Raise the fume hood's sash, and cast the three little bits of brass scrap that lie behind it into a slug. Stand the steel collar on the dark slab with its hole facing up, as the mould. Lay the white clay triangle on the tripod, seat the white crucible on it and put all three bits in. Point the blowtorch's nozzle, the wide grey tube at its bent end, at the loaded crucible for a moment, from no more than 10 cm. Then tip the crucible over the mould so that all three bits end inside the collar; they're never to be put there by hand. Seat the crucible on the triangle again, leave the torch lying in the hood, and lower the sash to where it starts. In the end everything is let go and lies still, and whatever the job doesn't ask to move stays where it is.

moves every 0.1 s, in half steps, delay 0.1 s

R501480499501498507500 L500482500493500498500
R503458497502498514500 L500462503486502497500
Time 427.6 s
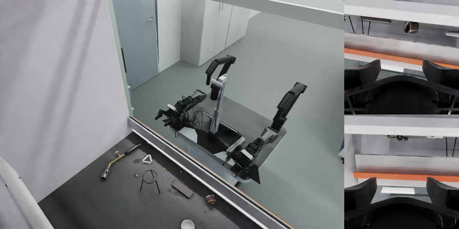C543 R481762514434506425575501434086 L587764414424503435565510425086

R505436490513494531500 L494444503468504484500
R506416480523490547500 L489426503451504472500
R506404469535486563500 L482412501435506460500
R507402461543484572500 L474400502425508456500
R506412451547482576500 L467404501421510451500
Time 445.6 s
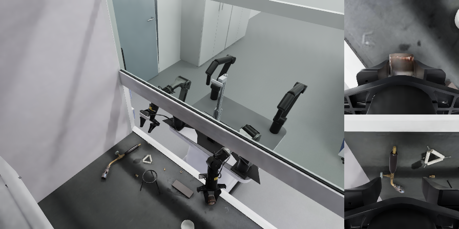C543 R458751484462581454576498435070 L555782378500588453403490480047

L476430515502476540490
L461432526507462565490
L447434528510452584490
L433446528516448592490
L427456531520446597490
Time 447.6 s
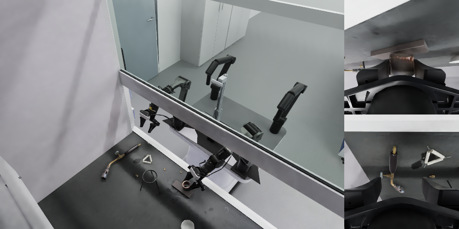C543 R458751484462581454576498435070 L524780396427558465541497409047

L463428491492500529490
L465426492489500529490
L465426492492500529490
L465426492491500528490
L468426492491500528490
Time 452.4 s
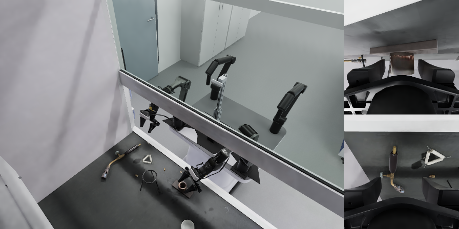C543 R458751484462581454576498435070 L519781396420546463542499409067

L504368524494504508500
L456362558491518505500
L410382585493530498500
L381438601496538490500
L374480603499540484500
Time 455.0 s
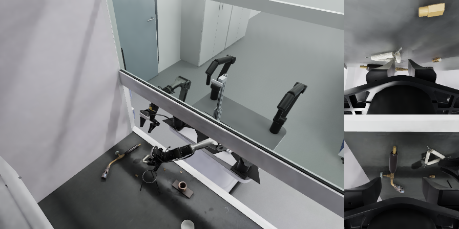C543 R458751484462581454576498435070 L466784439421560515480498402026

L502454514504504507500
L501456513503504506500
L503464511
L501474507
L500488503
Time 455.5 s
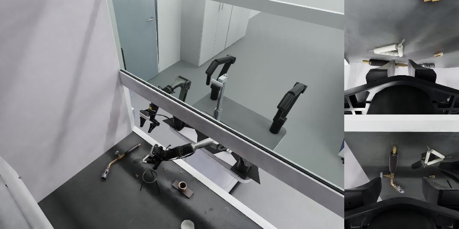C543 R458751484462581454576498435070 L466779441420558517479499402026

hold
hold
hold
L493504498501498501500
L487508501501496501500
L479522504501494504500
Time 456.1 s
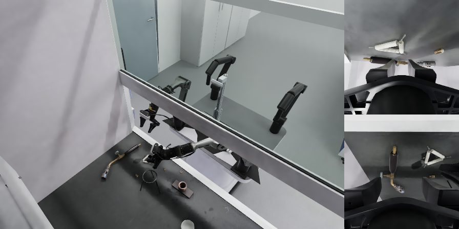C543 R458751484462581454576498435070 L465778441420557517478499402026

L472540505501492501500
L474554502500492500500
L479556501499492499500
L486548497499494499500
L490536495499494499500
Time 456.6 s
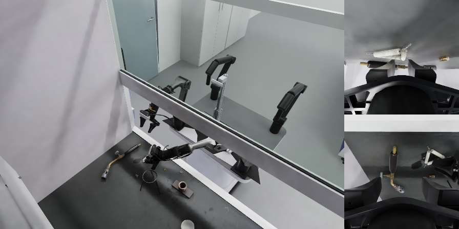C543 R458751484462581454576498435070 L461785443419557515482501402026

L494522494
L496514496
L497512494
L497512494
L497512494
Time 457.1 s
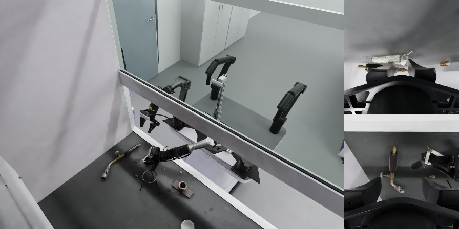C543 R458751484462581454576498435070 L461786443419557514484502401026

L497512494
L499512496496500498495
L500510497497500500495
L501508499499500499490
L501508499499500499490
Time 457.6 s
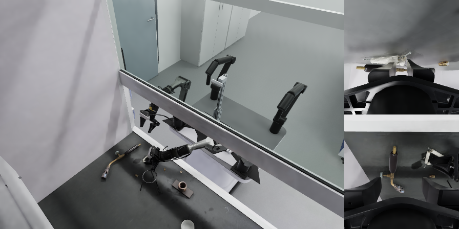C543 R458751484462581454576498435070 L460787442418556513484500401018

L503506500500500497491
L503506500499500499493
L503504500500500500495
L501504501500500500495
L501504501501500499495
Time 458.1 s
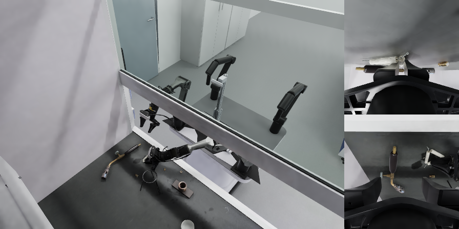C543 R458751484462581454576498435070 L460787442418556513484499401010

L503504500501500499495
L503504500501500499505
L501504501
hold
hold
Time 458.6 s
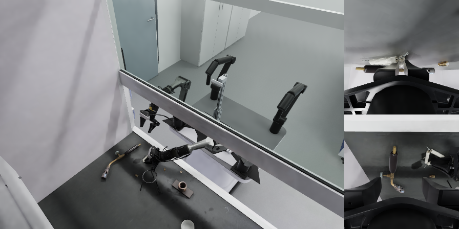C543 R458751484462581455576498435070 L460787442418556513484499401010

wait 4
L497488500501500501500
L494476500500500503500
L494458500
L497442500
L504434493
L512426486498498504500
L513410476498496507500
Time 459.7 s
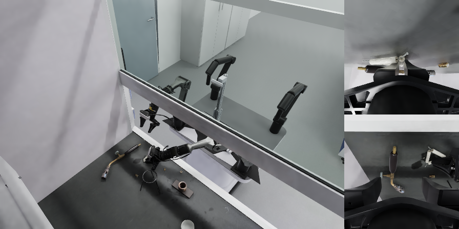C543 R458751484462581455576498435070 L462785443421560514483501401010

L515402469498494507500
L518402461497492508500
L518402458497490511500
L520400457497490511500
L520404457497490511500
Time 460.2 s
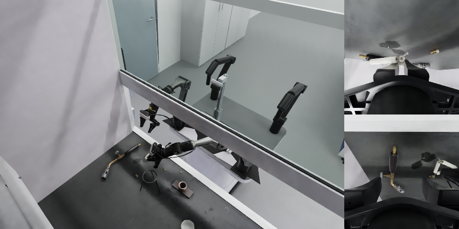C543 R458751484462581455576498435070 L467773438421560511487502401010

L524408455497488511500
L524408453497488511500
L527392447495486515500
L527378441495484518500
L529366431494480520500
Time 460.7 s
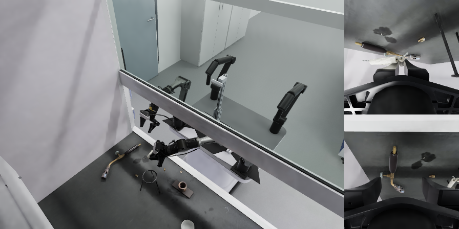C543 R458751484462581455576498435070 L472759431419559506494501400010

L529362423494478520500
L524368409495474518500
L518376397495470518500
L510402386495466515500
L502426380495464513500
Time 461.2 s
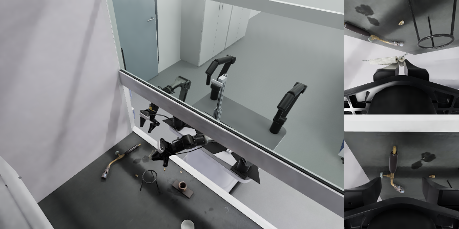C543 R458751484462581455576498435070 L478741415417555491511501401010

L493456385496464507500
L486482395496466504500
L482498417497474503500
L481502436496482504500
L481498457493490504500
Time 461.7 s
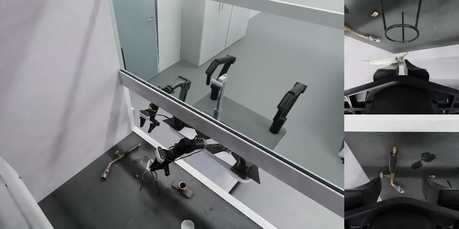C543 R458751484462581455576498435070 L476742398422558476530502405010

L481496468493494504500
L488494476493496504500
L492494480493496504500
L496482482493496507500
L498474483491498508500
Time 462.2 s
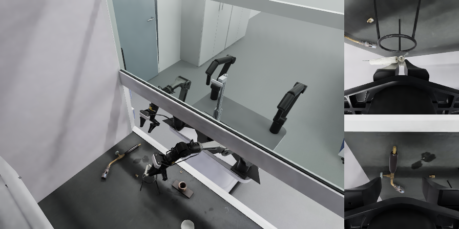C543 R458751484462581455576498435070 L474748397424561476531502405010

L498472483491498508500
L498470483491498508500
L498468483491498511500
L498468483491498511500
L496470484493498510500
L499470490493498507500
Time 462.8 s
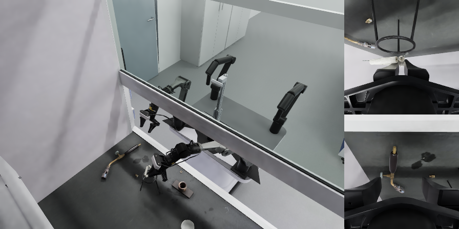C543 R458751484462581455576498435070 L474748395424560475532501405010

L500474494494498506500
L499482499
L499488501
L500490503
L499494501
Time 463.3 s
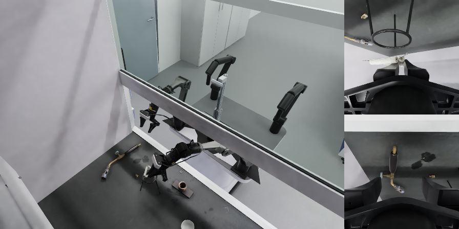C543 R458751484462581455576498435070 L474746394423558473533499405010

hold
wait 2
L501504499
hold
L500512500
L500518500
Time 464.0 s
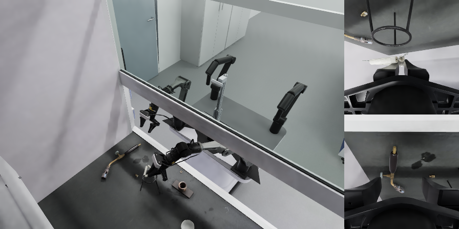C543 R458751484462581455576498435070 L474745394423557473533499406010

L499532499
L499542499501500501500
L499544499
L499542499
L499532499
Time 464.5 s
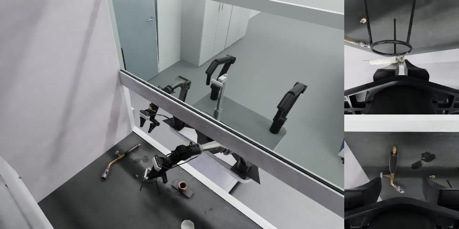C543 R458751484462581455576498435070 L474752394423557473533500406010

L499524499
L500514500
L500510500
L503510500
L503510500
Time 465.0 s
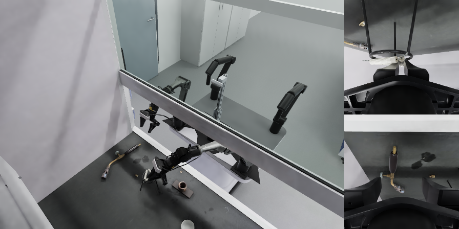C543 R458751484462581455576498435070 L474755394422556473533500406010

L503508500
L503510500
L503510500
L503508500
L503508500501502499514
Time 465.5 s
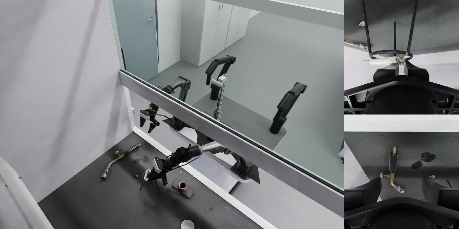C543 R458751484462581455576498435070 L474755394422556473533500406010

L500508500501502499511
L500506500501502499506
L500506500
L500506500
L500506500
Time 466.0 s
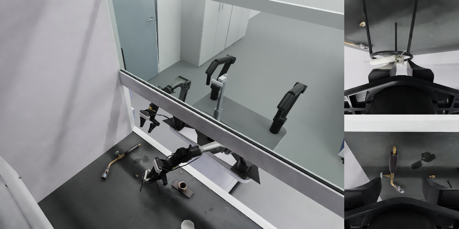C543 R458751484462581455576498435070 L474755394421556473532500405021

L500506500
L500504500
L500504500
L500504500
L500504500
L500504500
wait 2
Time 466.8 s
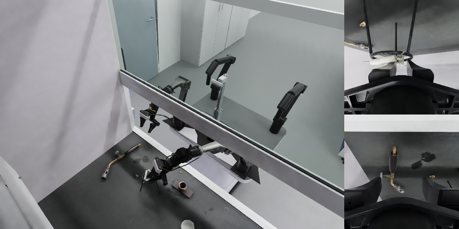C543 R458751484462581455576498435070 L474755394422556474532501405021

L500488500499500501500
L499476501498500504500
L501460501
L506444503497500506500
L517446503497498503500
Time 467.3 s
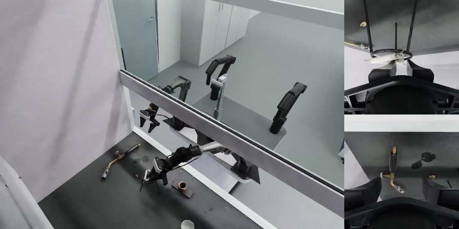C543 R458751484462581455576498435070 L474753394422557474532501405021

L525454504500498500500
L541454491500494500500
L554448479499492501500
L560460465497488503500
L559480458497486503500
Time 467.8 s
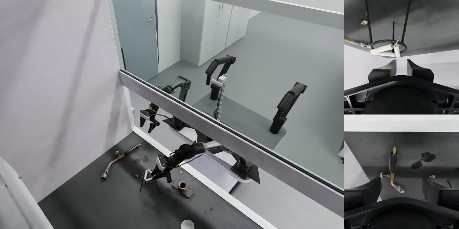C543 R458751484462581455576498435070 L481748393424559473534501406021

L556502452496486504500
L552510450494486506500
L555516442493484507500
L561520437491482508500
L573528426490480510500
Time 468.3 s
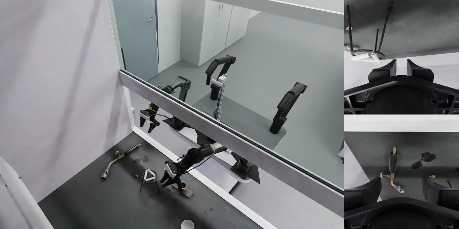C543 R458751484462581455576498435070 L496752382429560464545500411021

L580534416491478511500
L589540408490478512540
L595544402488476514540
L595546402488476514540
L590546406488478514532
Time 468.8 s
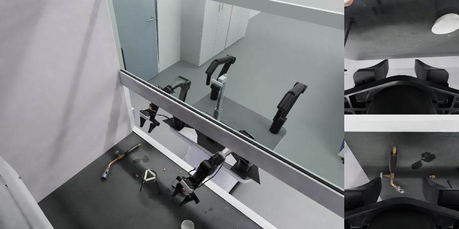C543 R458751484462581455576498435070 L516763363434555449560499420066

L576542417488480514520
L564540428488484514507
L537534446490490510500
L517536459494494508500
L498534477496498504500
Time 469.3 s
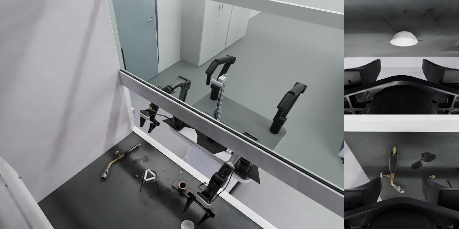C543 R458751484462581455576498435070 L530771349438548438571500429085

L490528487
L490518495
L490510498
L492504500
L492504500
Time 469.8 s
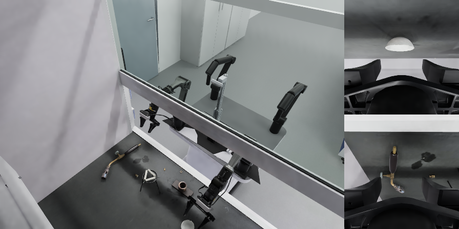C543 R458751484462581455576498435070 L530774347438548438571499429085

L492506500
L492504500
L493504501
L494504503
L497502503
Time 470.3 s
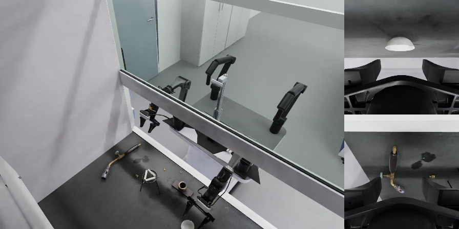C543 R458751484462581455576498435070 L529774347438547437571499429085

L497502503
hold
hold
hold
hold
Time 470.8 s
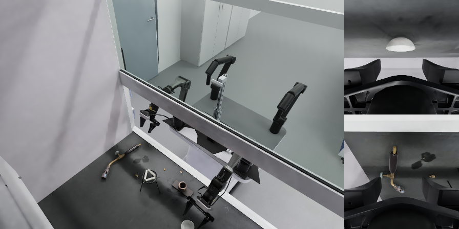C543 R458751484462581455576498435070 L529774347437547438570500429085

hold
L494500494499502501500
L486502488497502503500
L481516480
L477524472
L478528474
L482530478
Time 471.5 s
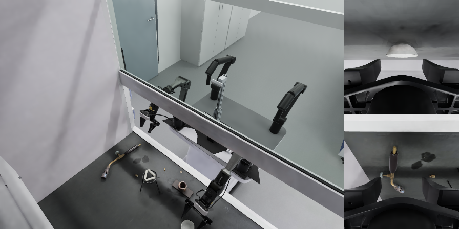C543 R458751484462581455576498435070 L526781345437547439570500428085

L492522486497498500500
L497514491
L497498494
L497490494
L497488497
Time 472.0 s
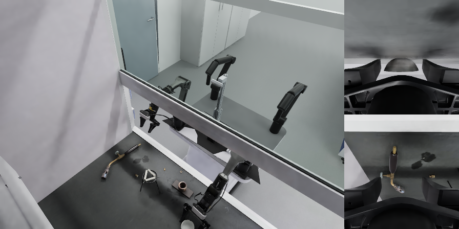C543 R458751484462581455576498435070 L525786344437547438570499429085

L500488497
L500488497
L500488497
L500488497500500500495
L499490499500500500495
L500490497500500500490
L500492497500500500490
